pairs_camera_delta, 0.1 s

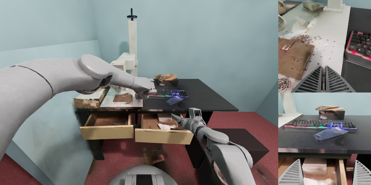R 298 161 721, 0 -10 99, 100 -1 -1, 119. L -8 50 892, -20 25 95, 96 -14 24, 7. Base. Camera 510, 0 -87 -50

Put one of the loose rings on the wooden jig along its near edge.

R: position x=+0 y=+0 z=+0 rotation rx=-0.1 ry=+0.0 rz=+0.0 grip=-1 | L: position x=+1 y=-9 z=-8 rotation rx=-0.2 ry=+0.1 rz=+0.2 grip=+1 | base forward=+0 left=+0 turn_left=+0.0
